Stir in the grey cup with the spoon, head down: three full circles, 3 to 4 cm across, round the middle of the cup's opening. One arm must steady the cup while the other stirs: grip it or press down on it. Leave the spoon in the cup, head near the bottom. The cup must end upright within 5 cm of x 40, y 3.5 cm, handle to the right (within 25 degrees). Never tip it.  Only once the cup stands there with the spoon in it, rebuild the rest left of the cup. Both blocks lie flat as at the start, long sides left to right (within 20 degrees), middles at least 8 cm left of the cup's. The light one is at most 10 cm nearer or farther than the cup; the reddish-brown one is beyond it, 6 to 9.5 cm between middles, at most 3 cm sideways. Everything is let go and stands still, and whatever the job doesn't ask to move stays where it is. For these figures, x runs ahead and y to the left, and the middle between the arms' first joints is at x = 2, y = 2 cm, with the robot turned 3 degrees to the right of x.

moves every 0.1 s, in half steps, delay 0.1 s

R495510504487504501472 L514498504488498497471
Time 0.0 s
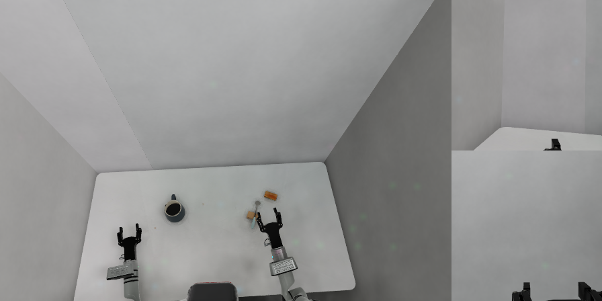C561 R538772336475473593597499525062e568746244 L392800328479501598598497521062e413752240

R492522509476508501472 L528496509477494492472
R493530507467510502483 L532492502467492488483e430456380
R493534507463512502500 L536490500461492486500e469462394
R492534504462512504500 L539492502462492485500e512478412
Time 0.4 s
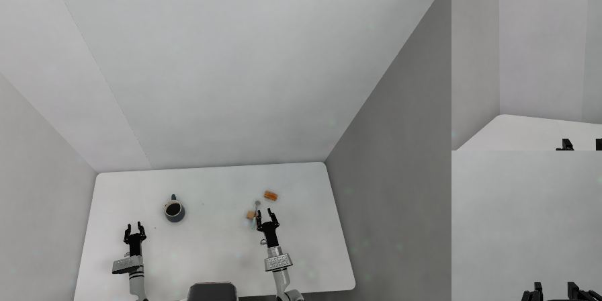C561 R535777338481490598598502519035e574743237 L398800331475518595597497526035e406747226

R493534503462514504500 L538496501466490482500
R490534501462514504500 L541500503467490481500
R485532497461512508500 L549498506468490479500
R484532492461514508500 L549496509467488478500e483512544
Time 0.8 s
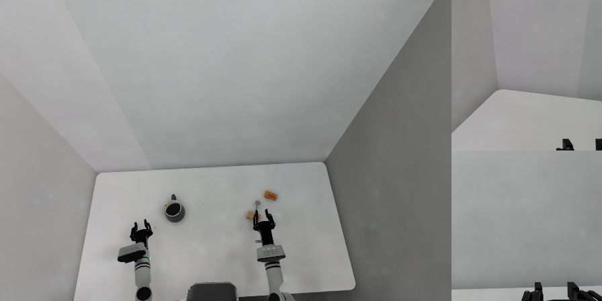C561 R534784339491517598599505509034e574742226 L405799332472543586595499531034e413746214

R483530489463514509500e449510469 L554496512464488479500e458518578
R481530490463514512500e466510501 L553494514466492482500
R483530489463516509500 L548492515467492485500
R483528486463516509500 L551490514467492485500e505516620
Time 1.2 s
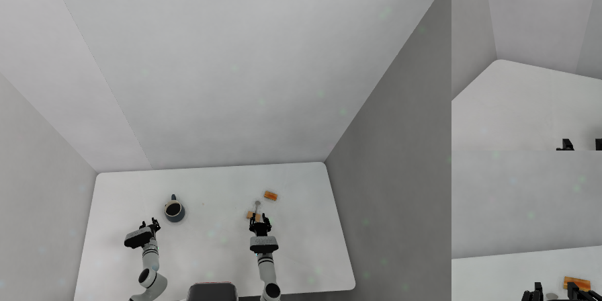C561 R531791337499543590600507497034e565744222 L413798333471567569592498540034e410749228

R484526485464514507500e495514566 L557490516468492486500e506506633
R485526483465514506500e496514579 L550486519469494489500
R483524482466512501500 L554488516467496488500
R484524480463512502500 L559490515467496488500
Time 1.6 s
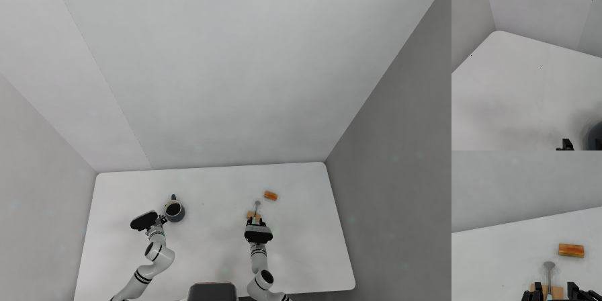C561 R529797333507566575599507485034e562747233 L422797335474584548588500547034e413750252

R481522478465512506500e471502574 L556490513469496489500e518460615
R484512485480508506500e500496562 L539490509481498492500e493462579
R493508488484504499500 L517486514486498496500
R499512487479506498500 L517494507483496496500
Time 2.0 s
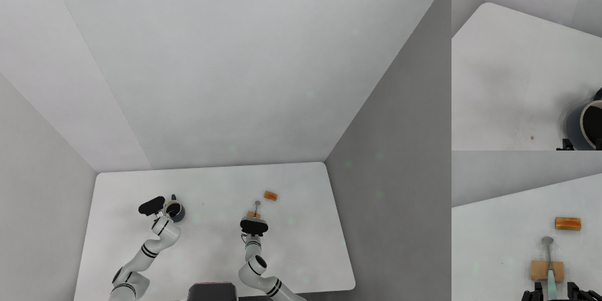C561 R527801330510580560597506476034e557748246 L431796337479593530586503550034e418745271

R489512488480506501500e493492551 L524492506483498496500
R490510489484504502500e506488552 L523494505486498496500e500468543
R499504497493500500500 L513496506492500497500e487474530
R501504496493502500500 L504494508494500498500
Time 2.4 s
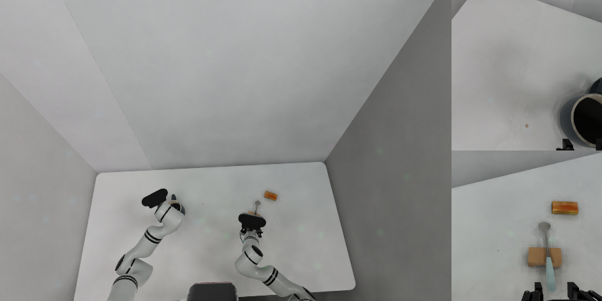C561 R525803327512586549596503472034e555746254 L435795337482596519585506552034e420739280

R498506492488504500500e506488538 L508496505492498497500
R494508491488504500500e510484547 L514496504491498496500
R499506494489502498500 L514496504489498498500
R501504496493502500500 L509496504494498498500e496476524
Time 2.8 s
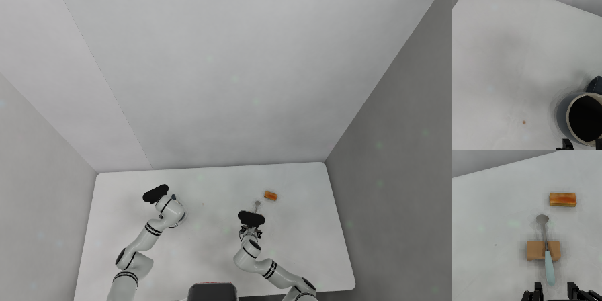C561 R525804326513590542595501469034e556744260 L437795338483598513585507553034e421736284

L506496502e490484512
Re510492514 L496496502
Re510492514
hold
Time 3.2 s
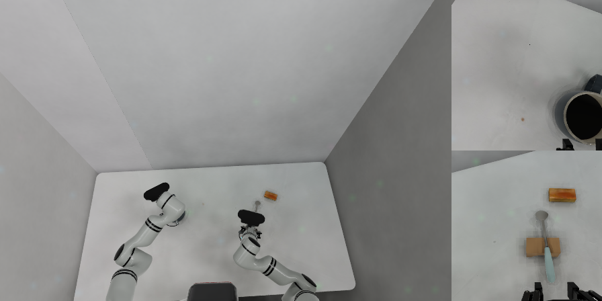C561 R525804326513591540595501469034e556743263 L437795338484598511584508553034e420733286

hold
hold
hold
R503510507500498500500 L487506508
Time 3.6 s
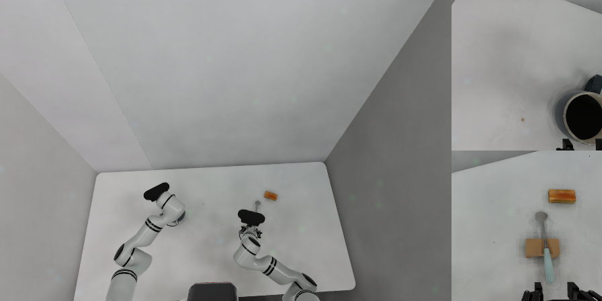C561 R525804326513591540595500469034e557743263 L437795338484598511584508553034e420733286

R506518516500496500500 L475512517
R511528524500494500500e528484526 L461524522
R511534527e530480531 L459532523
R513532528501496498500 L471538515
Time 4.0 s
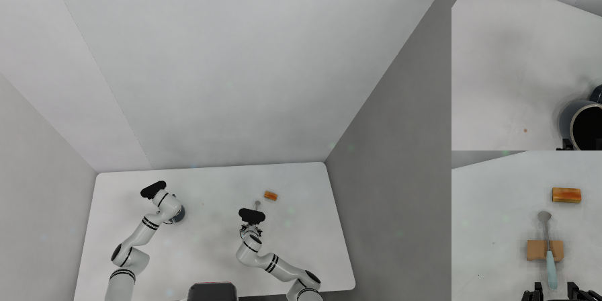C561 R526809329512591540596501471034e560742265 L432798342484598511585508552034e418733286

R507530522 L486540507
R503524514 L494536501
R501520510e510486521 L498532499
R497510505500498500466e510486521 L499518497498500499466
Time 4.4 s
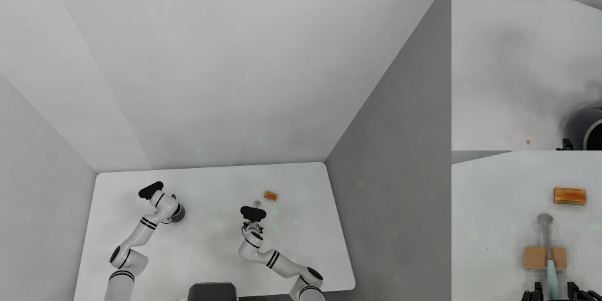C561 R527816332511591541596501472034e562740268 L429806344484598511584508553034e417734285

R502500504498498499466 L499506497497500501466
R502500501500500500479 L500502500500500500479
R500500500500500500489 L502500501500500500493
R500500500500500500489 L502500501500500500493
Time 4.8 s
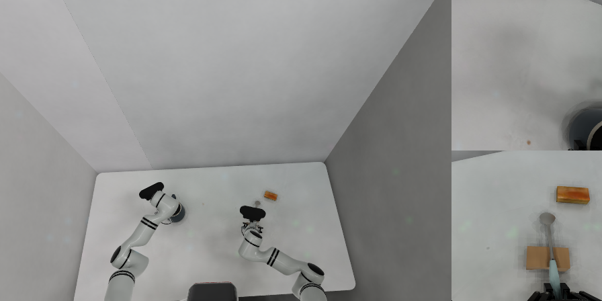C561 R528816333512591541596500473012e563738270 L429807344484598510584508553008e417734285

R500500500500500500489 L500500500500500500493
R500480500 L506482499500506500493
R500460500499502502490 L512462500500512500493
R496448502494512513490 L521470504503524499493
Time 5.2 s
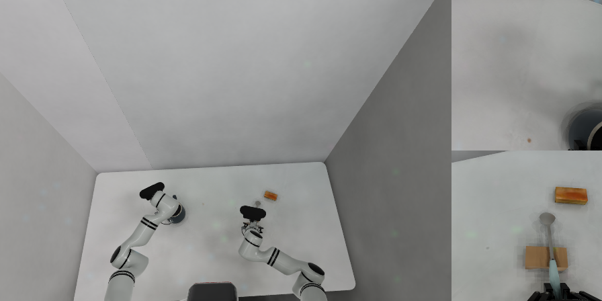C561 R528812333511591540596500472012e564737271 L431804342484598510587509549008e417734285

R494446501487520523490 L528484504503532499493
R496454502486522524490e521476526 L531498496500534500493
R496464499485522526490e523476523 L530498498500534500493
R497468501485522526490 L532498502501534498493
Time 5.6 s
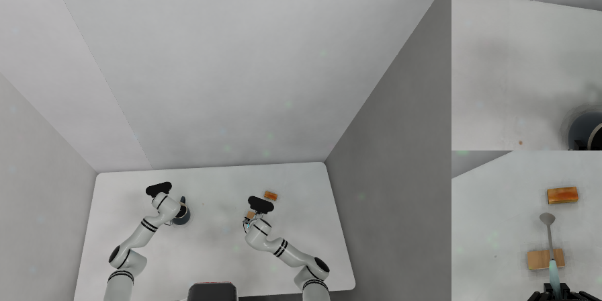C561 R526804332502595531590512459012e566735274 L436802342487598513595509529008e416734285

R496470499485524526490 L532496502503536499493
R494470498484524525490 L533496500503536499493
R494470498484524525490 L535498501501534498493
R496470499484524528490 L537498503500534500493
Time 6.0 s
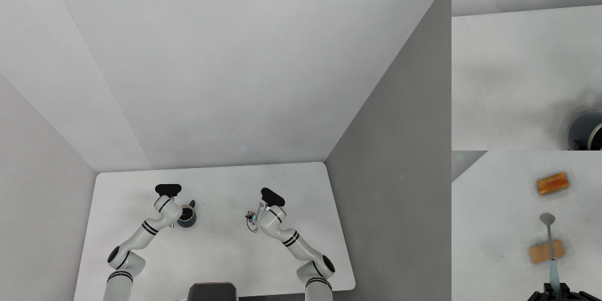C561 R525796332486597520576524440012e569732276 L444802342492598517600508499008e415734284

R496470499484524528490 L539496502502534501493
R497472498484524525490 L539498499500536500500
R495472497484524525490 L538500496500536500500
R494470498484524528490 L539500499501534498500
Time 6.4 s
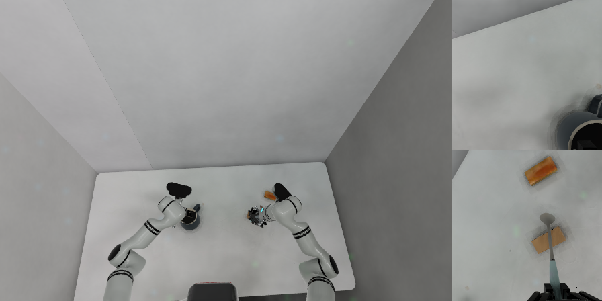C561 R524791332471595513561529426012e571731277 L451802342496598518597508476000e416733285

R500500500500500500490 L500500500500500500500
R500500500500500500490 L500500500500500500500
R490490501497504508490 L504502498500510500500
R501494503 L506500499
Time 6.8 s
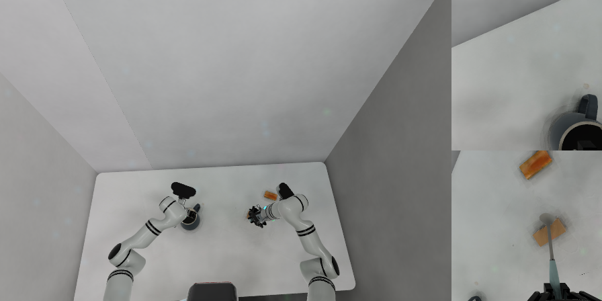C561 R523788332465593512554530421012e572730277 L455802341499598519594508466000e416732286

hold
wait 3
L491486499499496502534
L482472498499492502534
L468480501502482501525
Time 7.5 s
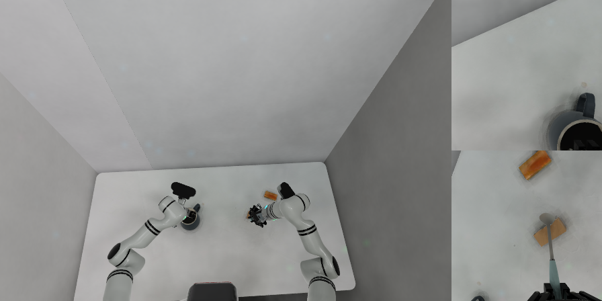C561 R523788332465593511554530421012e572730277 L453799341498598518595508468027e415732286

L455496499502472501507
L459520497499476502500
L472536499499484502500
L489542498500492500500
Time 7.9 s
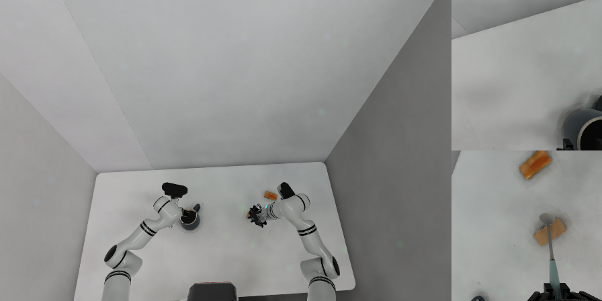C561 R523788332465593511554530421012e572730277 L446802341495598518598508484034e413733284

L498540496
L501524498500500500466
L499508497500500500466
L500500500500500500479
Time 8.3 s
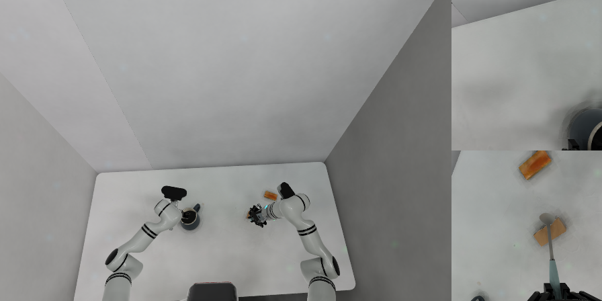C561 R523788332465593511554530421012e572730277 L446807341495598518599508485014e413735282

L500500500500500500493
L500500500500500500493
L500500500499500502493
R496490499495508508490 L507482500500508500493
R491482499491516518490 L517462499500514500493
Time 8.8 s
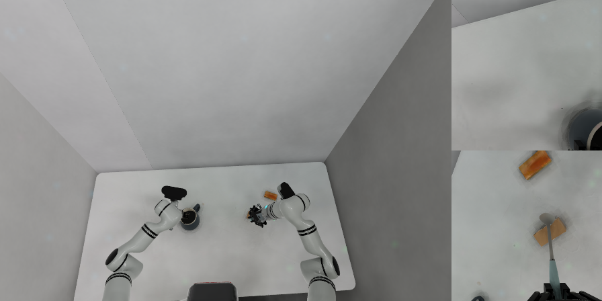C561 R523788332464592511552530420012e572730277 L446806341494598518598508484008e413735282

R491476499487520523490 L534468503501526498493
R492476497484524525490 L546484506503536499493
R491474499482524527490 L551494502501538498493
R491474499485522526490 L554496505501538498493
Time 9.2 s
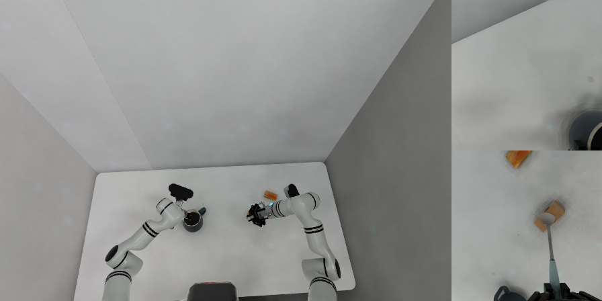C561 R520783332450586508534529411012e573730276 L452802340498598518593509463008e414733285

R491472499485524526490 L555496503501536498493
R492474497482524527490 L557496501501536498493
R491474496484524528490 L559496501501538498493
R489474498485524526490 L559496501501538498493
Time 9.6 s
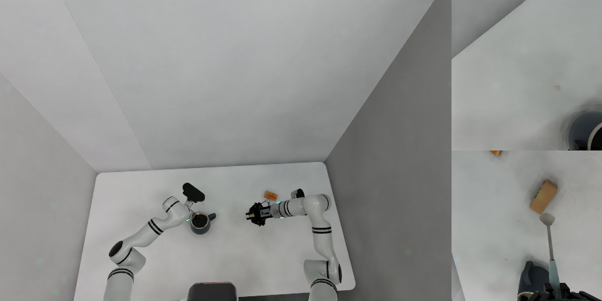C561 R518776332433574510509521403012e574732273 L464802340504598518577509436008e418731288

R488474497485522526490 L560496499501538498493
R488474497485522526490 L559496498501538498493
R495486497490512515490 L539496499501522498493
R494488498491510513490 L536496500501518498493
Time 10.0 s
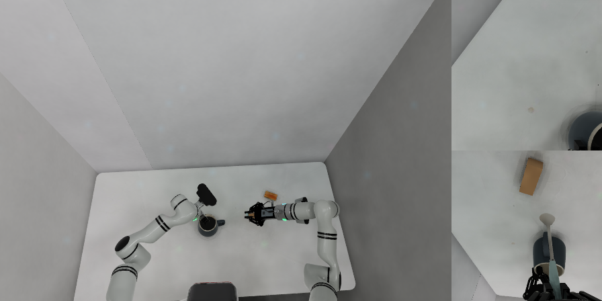C561 R517772331424564513494512401012e574734270 L473802339508598516560509421008e422729290

R493484500492514516490 L537498498501522498493
R494486498492514516490 L541496496499522497493
R496490499493510510490 L527496499499514497493
R496490502496508507490 L516504501501508498493
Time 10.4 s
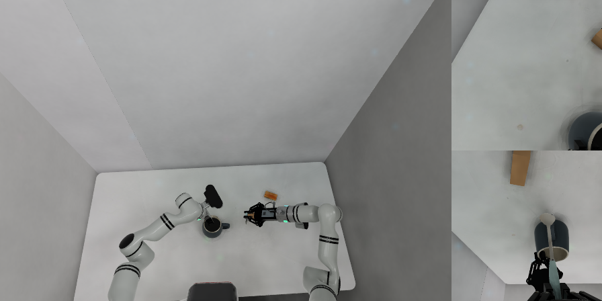C561 R515769331420557516484505401012e573736268 L478803338510598515548508413008e425727292

R496490502497506508490 L513510502
R497492501497506508490 L512512500500504500493
R497494501496506507490 L511510502
R497494501498506506490 L511510502501504498493
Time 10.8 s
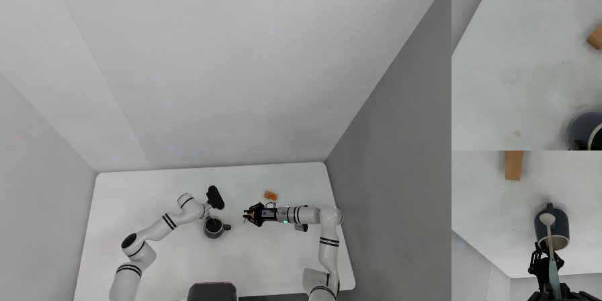C561 R515767331418554518479501402012e573737266 L480805338511598514545508411008e426727292

R497496501 L509510501e498494503
L506510502e497494505
L503504502
hold
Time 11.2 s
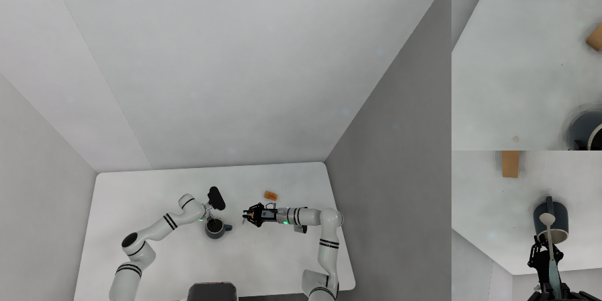C561 R514767331417552519478500403012e572738265 L481807338512598515544508411008e426727292

hold
hold
L501502498500500500521
L501502498500500500521
L501500498500500500516
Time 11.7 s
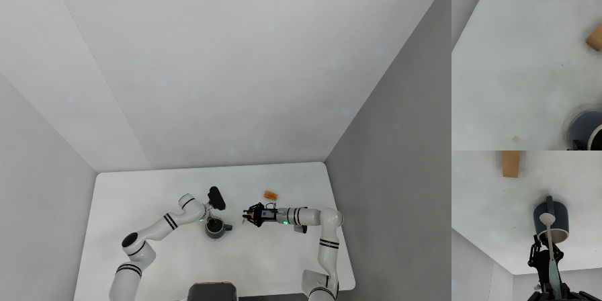C561 R514767331417552519477500403012e572738265 L481807338512598515544508411018e426727292

hold
hold
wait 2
L498478499
L500456500
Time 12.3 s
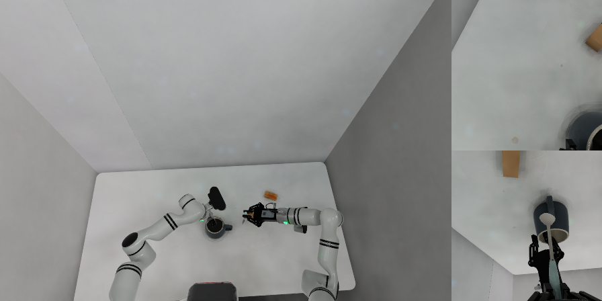C561 R514767331417552520477500403012e572738265 L481806338512598515544508411027e426727292

L501448503507498490527
L501452498512496482527
L491476492515492477517
L493494493519490472500
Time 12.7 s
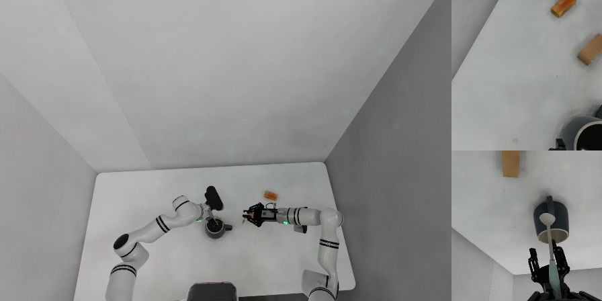C561 R514767331417552520477500403012e572738265 L483797337521596521546509412052e419728290

L493504488520490470500
L493504488520490470500
L493502488517490470500
L493502488517490470500
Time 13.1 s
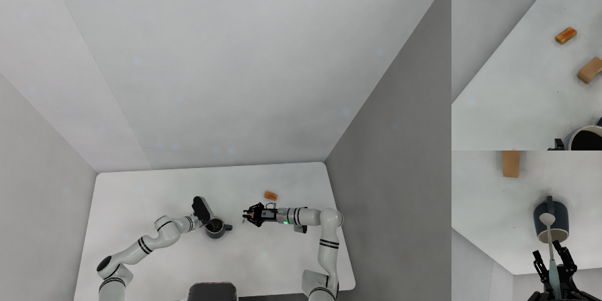C561 R514767331417552520477500403012e572738265 L483796335541583537554510417054e405739271

L493502488520490470500
L494502487520490470500
L497500486518488469500
L496498488518488469500
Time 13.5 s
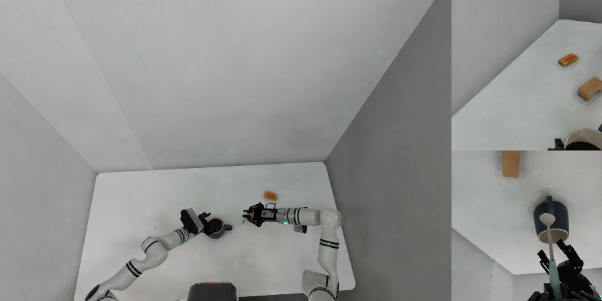C561 R514767331417552520477500403012e572738265 L483796333553568550560510421054e399744255

L496500488518490469500e474492445
L492502490518490469500e466480475
R477500499 L487500494519488472500
R452500500 L485498497519488472500
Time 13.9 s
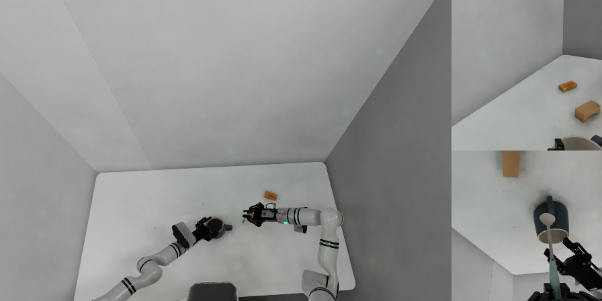C561 R514767331417552520477500403012e572738265 L484795329564547561567506426054e395743245

R433500497e478510497 L491496496519492474500
R427500498e477508499 L492492502520492477500
R441498499 L499492502517494482500e525518502
R441500499 L504506498510498488500
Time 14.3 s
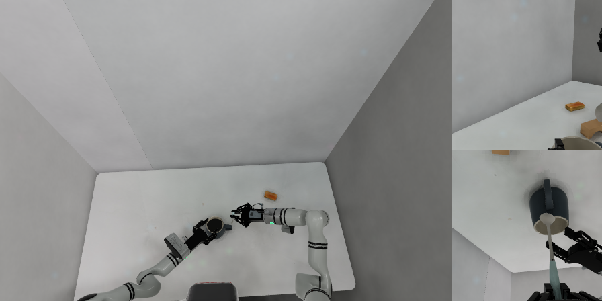C561 R501767331417552520477500403012e567740264 L482796328566527570572501431054e394742249

R431500500 L504522498505498492500
R437498497e488500504 L503522499
R445512497e496500502 L506512502
R447526501 L504514501
